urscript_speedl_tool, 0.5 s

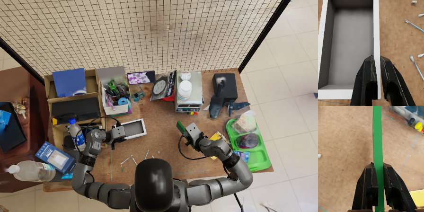R 136 999 257, -34 81 48, 82 1 57, 10. L -178 1037 258, 64 76 14, 25 -2 -97, 8. Camera 1095, -1 92 38, 100 1 0

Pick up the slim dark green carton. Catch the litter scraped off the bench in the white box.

speedl(in_tool([0.000, -0.010, 0.000, 0.10, 0.00, -0.13]), a=5) # right
rq_move(255) # right
speedl(in_tool([-0.013, 0.039, -0.014, -0.01, -0.01, 0.01]), a=5) # left
rq_move(255) # left
